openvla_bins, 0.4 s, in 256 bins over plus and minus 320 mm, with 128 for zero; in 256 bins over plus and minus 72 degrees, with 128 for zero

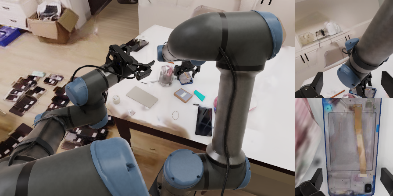R 226 -118 1126, 1 62 78, 98 -15 11, 88. L -6 -168 722, 67 -51 54, 69 70 -18, 87. Camera 818, -1 -62 -78

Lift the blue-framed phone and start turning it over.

128 128 128 128 128 128 243 128 128 128 128 128 128 255
